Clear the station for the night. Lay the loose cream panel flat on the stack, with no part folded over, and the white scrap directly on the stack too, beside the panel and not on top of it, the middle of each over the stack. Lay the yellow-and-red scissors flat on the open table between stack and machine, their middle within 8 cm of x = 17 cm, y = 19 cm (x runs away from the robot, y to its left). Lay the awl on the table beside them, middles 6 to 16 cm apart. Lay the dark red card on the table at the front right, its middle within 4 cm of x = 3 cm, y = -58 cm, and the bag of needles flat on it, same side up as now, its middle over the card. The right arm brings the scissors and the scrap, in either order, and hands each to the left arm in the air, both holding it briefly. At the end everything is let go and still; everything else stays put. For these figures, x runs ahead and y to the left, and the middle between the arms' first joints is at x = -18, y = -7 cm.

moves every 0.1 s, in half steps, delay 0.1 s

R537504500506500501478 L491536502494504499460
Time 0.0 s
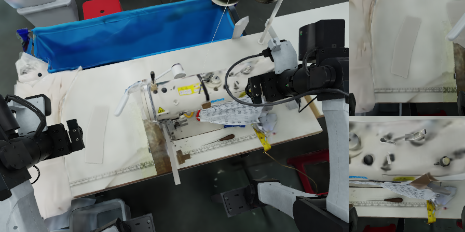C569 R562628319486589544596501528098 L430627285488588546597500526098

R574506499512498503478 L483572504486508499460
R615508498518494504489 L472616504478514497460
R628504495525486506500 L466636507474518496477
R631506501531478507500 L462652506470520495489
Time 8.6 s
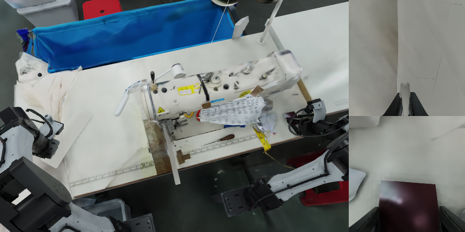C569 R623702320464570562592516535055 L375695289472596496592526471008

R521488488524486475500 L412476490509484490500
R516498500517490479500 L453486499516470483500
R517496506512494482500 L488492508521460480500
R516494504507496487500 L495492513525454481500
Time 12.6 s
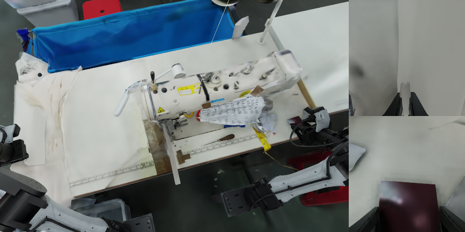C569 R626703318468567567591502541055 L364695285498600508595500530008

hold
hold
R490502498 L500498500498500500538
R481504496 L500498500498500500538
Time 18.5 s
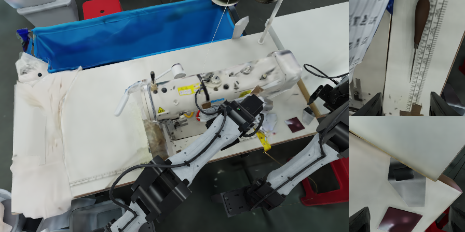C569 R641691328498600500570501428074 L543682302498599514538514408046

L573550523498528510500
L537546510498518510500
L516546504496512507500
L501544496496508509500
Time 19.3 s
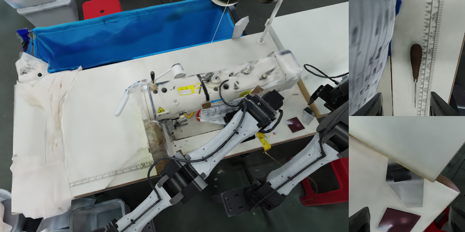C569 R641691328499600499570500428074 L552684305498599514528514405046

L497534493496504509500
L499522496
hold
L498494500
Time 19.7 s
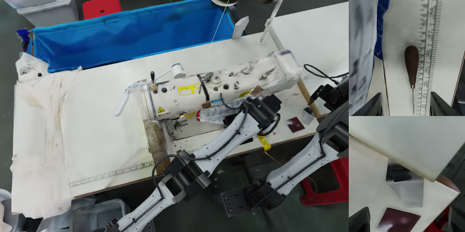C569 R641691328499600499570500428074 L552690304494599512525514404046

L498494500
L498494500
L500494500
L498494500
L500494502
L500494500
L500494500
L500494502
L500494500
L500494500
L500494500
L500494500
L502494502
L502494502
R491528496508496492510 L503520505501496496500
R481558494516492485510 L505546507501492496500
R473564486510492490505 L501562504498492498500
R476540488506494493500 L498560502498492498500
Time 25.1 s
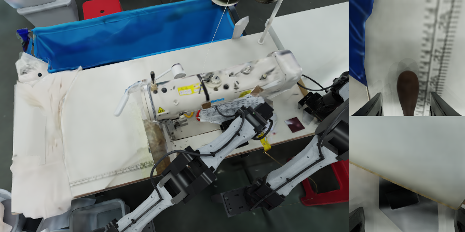C569 R640704328507600506563501422084 L552703305495599513529514405046

R482506490
R482508490
R482506490
R484508490
R489506493
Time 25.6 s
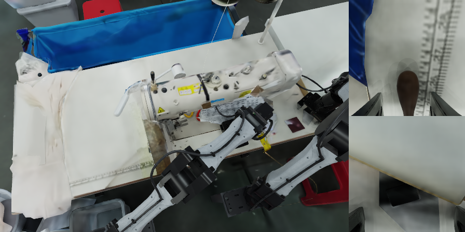C569 R639704328507600506562501422084 L552703305495599513529514405046

R489506493
R491506494
R495506497498498502461 L500500500500500500462
R498508500498498502461 L500500502500500500462
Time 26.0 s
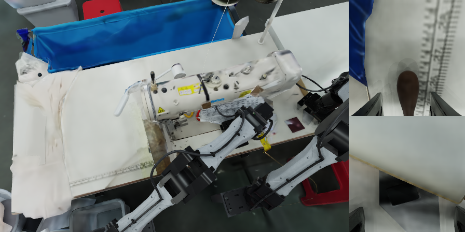C569 R638704328507600506562501422064 L552703305495599513529514405024

R498508500500498502481 L500500502500500500484
R500506500 L500500500500500500490
R500506498 L500500500500500500490
R500506498 L500500500500500500489
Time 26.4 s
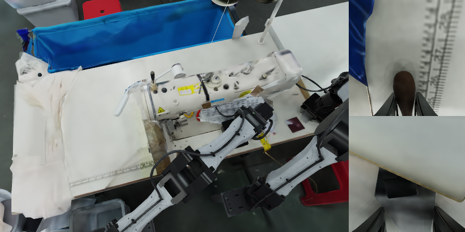C569 R638704328507600506562501422045 L552703305495599513529514405019

R500506498
R500508498
R500506498
R500506498
R500506498
R500506498
R500506498
R500506498
R500496498498504502519 L498464500
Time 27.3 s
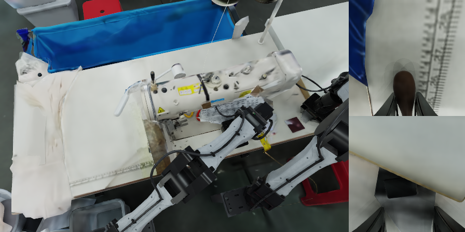C569 R638704328507600506562501422045 L552703305495599513529514405019

R500486498498512502519 L494430499
R505484505498516500509 L454422485
R511482517500520498500 L420434473502502492490
R515486524503516497500 L375458453
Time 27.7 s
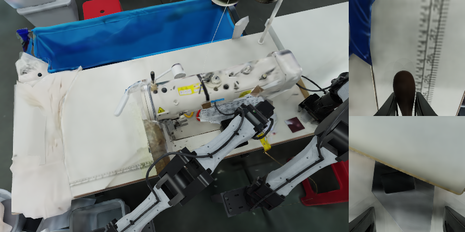C569 R637704327505600504558500419063 L545695302495599512529513405019

R517492526505514495500 L362478450495504497490
R515498522503510495500 L357496443494506501490
R511506517503506497500 L360504439492506500490
R511506515503504497500 L362502440492508500490
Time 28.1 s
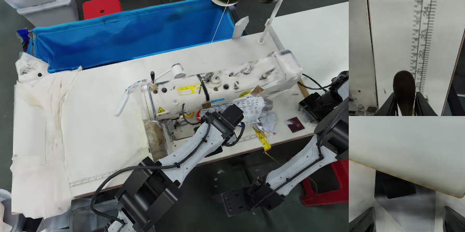C569 R638704328505600504555501416063 L520692293496599510531511405019

R509506514 L365500442492508498490
R509504514 L364502448494510499490
R509506514 L363504454495510497490
R509506514 L361506462494512499490
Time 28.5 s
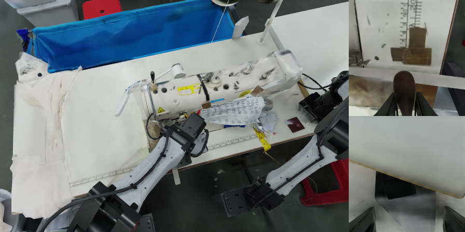C569 R638704328505600504555501416063 L495691284497600507532508406019

R509506514 L361506470492514498490
R509506514 L362506477492516498490
R509504514 L359508478492518498490
R509504514 L357508478490522498490
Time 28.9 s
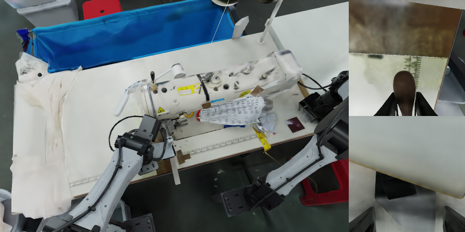C569 R638704328505600504555501416063 L470691280498600506535506406019

R509506514 L360508476490524498490
R509504514 L368514476490526498490
R509506514 L378520476489526495490
R509506514 L422542480491524496490
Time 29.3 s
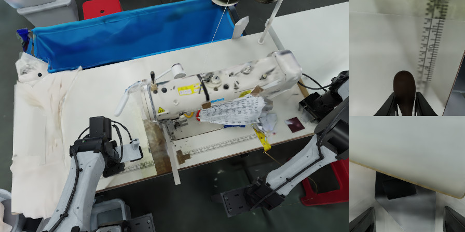C569 R638704328505600504555501416063 L444691278498600504534504406019

R509506514 L464564488491524496490
R509504514 L496570491491520494490
R509504514 L505568487489512493490
R509506514 L507546487489508493490
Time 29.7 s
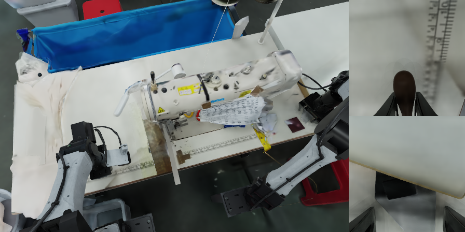C569 R638704328505600504555501416063 L439700278499600503527504404019

R509506514 L509528488491504494490
R509506514 L509518490493504494490
R509504514 L508516492493502496490
R509506514 L506516491493502496490
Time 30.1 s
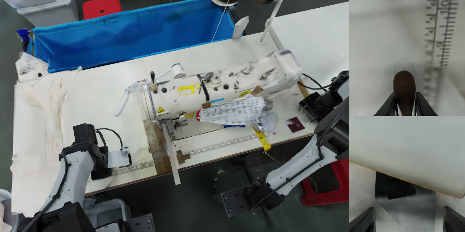C569 R638704328505600504555501416063 L439701277499600502526502403019

R509506514 L506514493493502496490
R509506514 L506512493495502497490
R509506514 L505508497
R509504514 L502504498
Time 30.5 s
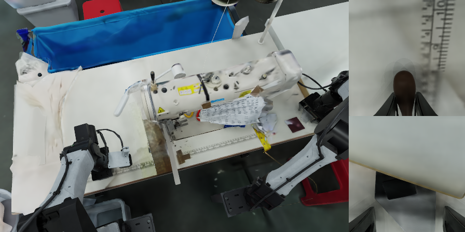C569 R638704328505600504555501416063 L439703276501600500525500403019

R509506514
R509504514
R509504514
R509496514 L502500500498500500540
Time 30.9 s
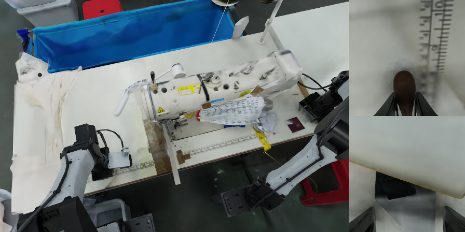C569 R638704328505600504555501416063 L440703276501600499525499403019

R509486514 L502500500500500500540
R513486515 L500498500500500500540
R518484519 L500496502500500500523
R518484519503502495500 L500460502500498500514
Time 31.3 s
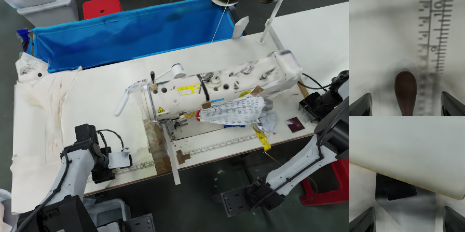C569 R638704328505600504555501416063 L440704276501600499525498403077

R516484518503502495500 L500424502
R513484513503502495500 L500408518503470503500
R513484513503502495500 L500408535507442506500
R513484513503502495500 L505430530501418506500
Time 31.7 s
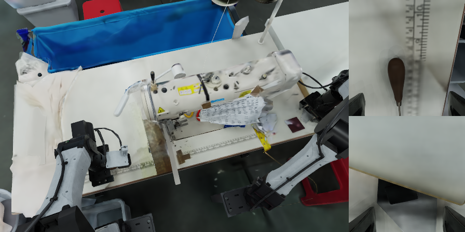C569 R639704329505600504555501416063 L440693275503600494534493406080

R511484513 L511448525497406505500
R512486511 L513460524495402505500
R508488508 L514468520491398502500
R503492503 L516474518489398502500
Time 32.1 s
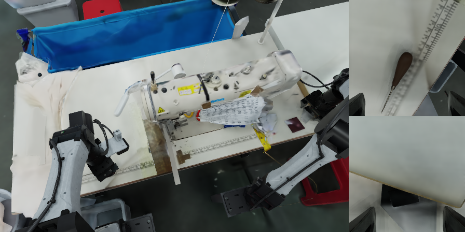C569 R640703330507600506554501416063 L442687277504599491571490430080

R502494502 L516474520491396502500
L516476520491396504500
L516476520489396504500
L518478521489398504500
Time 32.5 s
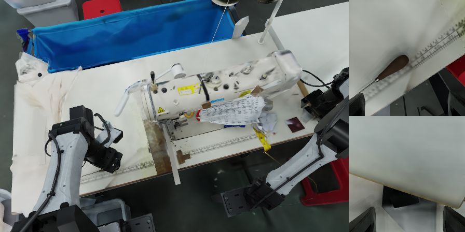C569 R640703330508600505554500416063 L444684278509599487595488473080

L518478521489398502500
L518476519487398501500
L518476519487398501500
L518478521487398503500
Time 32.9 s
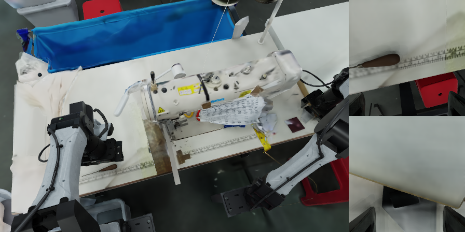C569 R640703330508600505554500416063 L447682279515598486597488521080

L516478518487396503500
L516476518485396503500
L519476517485398501500
L518476519485398501500
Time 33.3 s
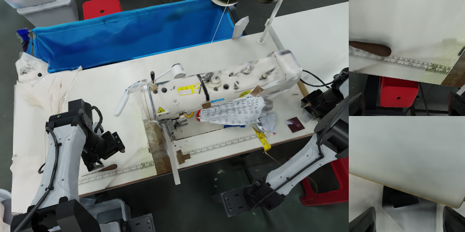C569 R640703330508600505554500416063 L450680281521597489575491565080

L517476516485398501500
L516474518487404503500
L514472518489410504500
L511472517493428503500
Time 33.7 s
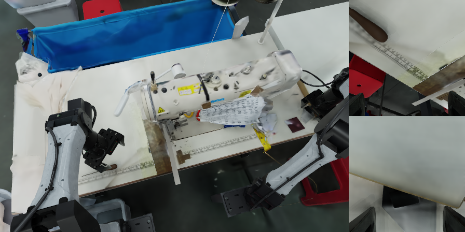C569 R640703330508600505554500416063 L453679282526596490538499593080

L507472516497442503500
L503474513501462504500
L501476513505478505500
L499478512507488506500
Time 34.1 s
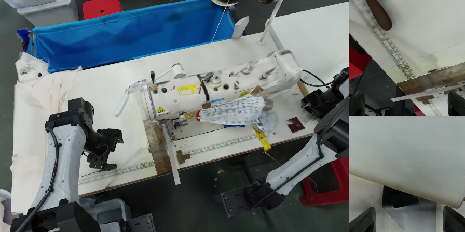C569 R640703330508600505554500416063 L454678283528596492516504599080

L499478512507494506500
L500478510507496506500
L497478512509496504500
L496482507507498504500
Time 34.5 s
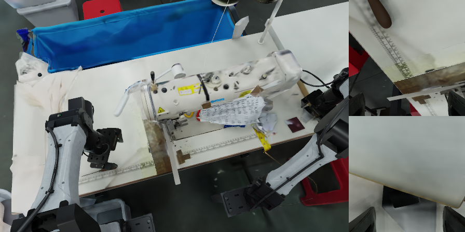C569 R640703330508600505554500416063 L454677283528596494514502599080

L497490505
L498498502
hold
hold
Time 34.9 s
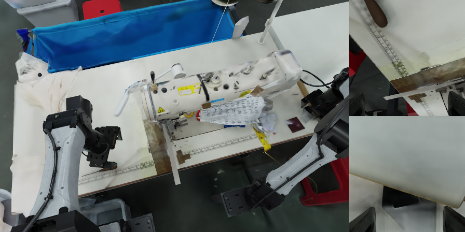C569 R640703330508600505554500416063 L454675284527596496513500599080

R502504500
R502510500
R500514500
R498518498
R498518498
R498518498
R497518495
R497518495
R497518495
R497518495
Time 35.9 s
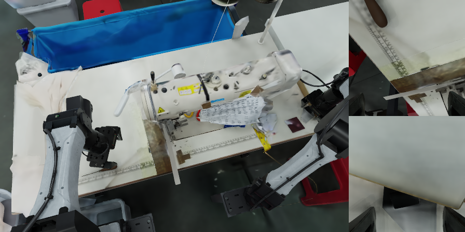C569 R641703331508599506554501416063 L454675284527596496513500599080

R495518493
R494518492495500505500
R494516492
R495516495
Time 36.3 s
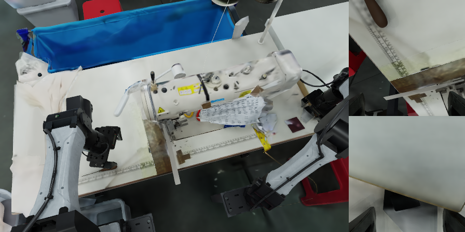C569 R641703331509599506554501416063 L454675284527596496513500599080

R495514495
R495512495
R497506497
R498504498
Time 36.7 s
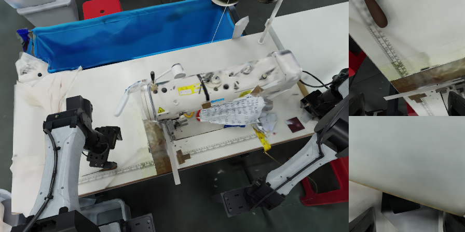C569 R640704331508600505554500416063 L454675284527596496513500599080

R498504498
R498504498500500502481
R498504498500500502481
R497504497498500502491
R497504497498500502493
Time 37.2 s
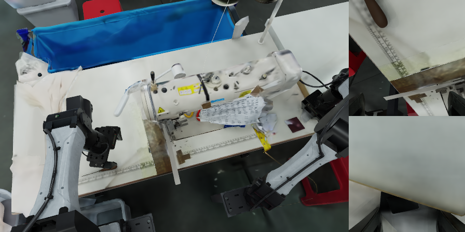C569 R640704331508600505554501416051 L454675284527596496513500599080

R498504498500500500493
R500504500500500500494
R497504497498500502504
R498504498500500502490
hold
R500504498500500500504
R498504498
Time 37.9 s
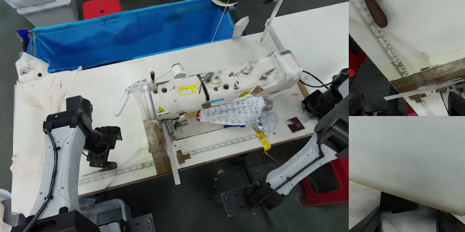C569 R640704331508600506554501416051 L454675284527596496513500599080

R498504498
R498504498
R498504498
R495482495
R491460494
R477438482
R465418475
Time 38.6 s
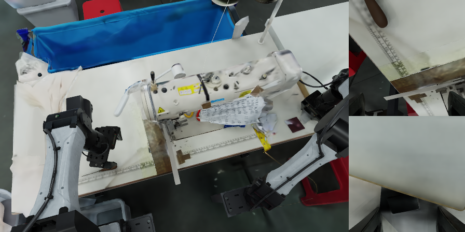C569 R638704328504600502554499416051 L454675284527596496513500599080

R441422464508500492500
R426432456513502489500
R436464465513502489500
R461492481513502489500
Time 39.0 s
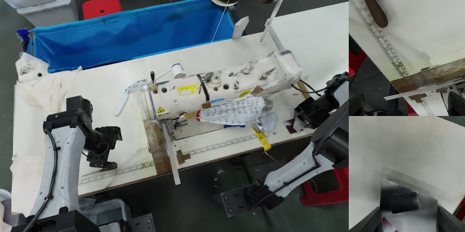C569 R625700318502600500555498416051 L454675284527596496513500599080

R488506499512504491500
R501504506510504490500
R509488516510502490500
R507486514508502492500
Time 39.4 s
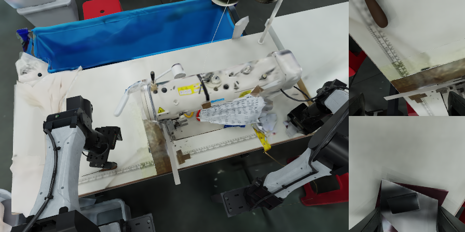C569 R622704316504600501554499416051 L454675284527596496513500599080

R507486514508502492500
R507486514508502492500
R507486514508502494500
R507486514508502494500
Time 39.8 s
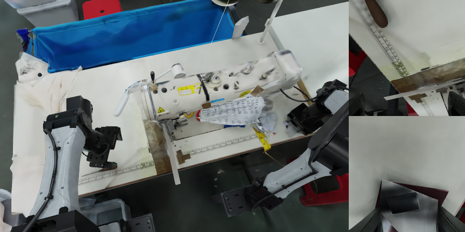C569 R622704316504600502554499416051 L454675284527596496513500599080

R507486514508502494500
R507486514508502494500
R507486514508502494514
R507486514508502494507
R507454514508502494500
R506422512506502493500
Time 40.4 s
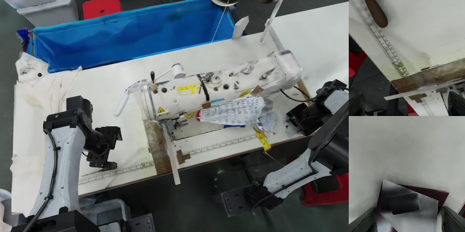C569 R622704316504600502554500416059 L454675284527596496513500599080

R481402512520498476500
R464388523537496455500
R430412511549494439500
R413448496550496435500
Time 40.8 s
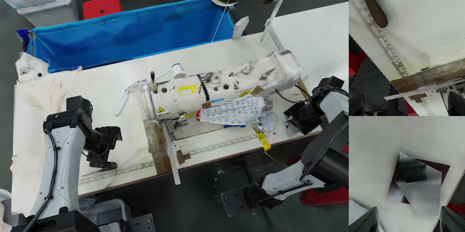C569 R614693317519597516559502419058 L454675284527596496513500599080

R404478478543500436500
R409484475544504434500
R429478480545508437500
R445472481546514441500
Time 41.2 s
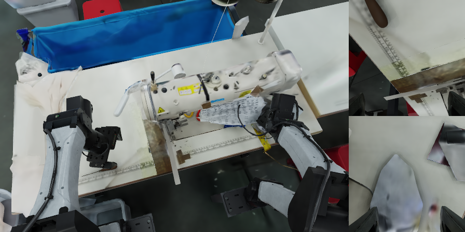C569 R592695314543580541569500427058 L454675284527596496513500599080

R473468486540518452500
R488464491536520461500
R507462497530520476500
R514466503522516485500
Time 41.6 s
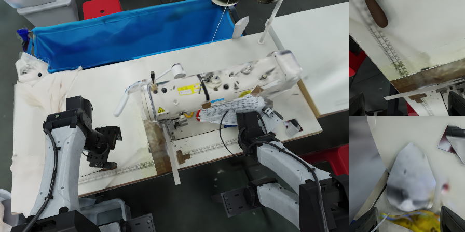C569 R585695312558564550568496427058 L454675284527596496513500599080

R515470506518512492500
R510474509513508495500
R506476508511506496500
R505478507511504496500
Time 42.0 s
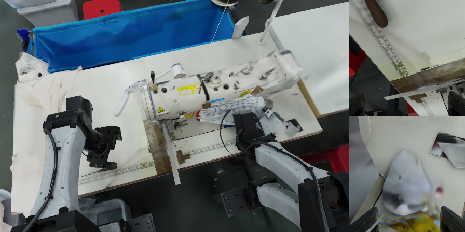C569 R587693312562561549565496424058 L454675284527596496513500599080

R502480509511504498500
R500484508509502498500
R501488506
R499492506
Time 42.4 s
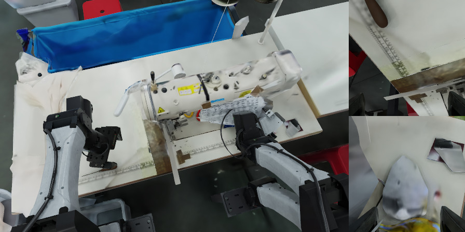C569 R588692312564558550563498423058 L454675284527596496513500599080

R499494504
R499498504
R499498504
hold
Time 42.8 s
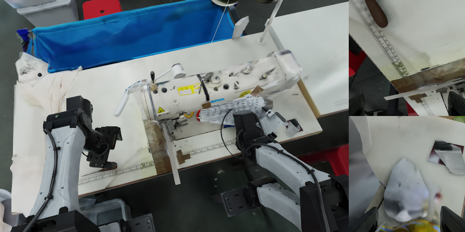C569 R588691312564558551563499423058 L454675284527596496513500599080

hold
hold
R512518517500498502530
R526538531500496502530
R530566519488496499515
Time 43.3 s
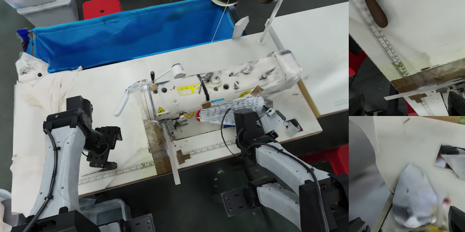C569 R589690319563554556562508422087 L454675284527596496513500599080

R525588498476492497500
R514582485476492497500
R507570479480492499500
R505548479482494500500
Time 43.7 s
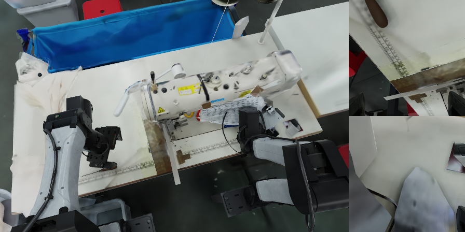C569 R591699321563555555564504423088 L454675284527596496513500599080

R505534479485496501500
R504524481487498501500
R504524481489498502500
R504524481489498502500
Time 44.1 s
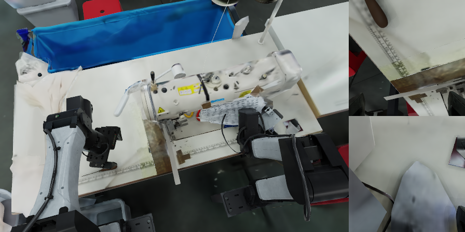C569 R591700321562556555565503424088 L454675284527596496513500599080

R504524481487498501500
R501518486492498500500
R500510492
R499508494
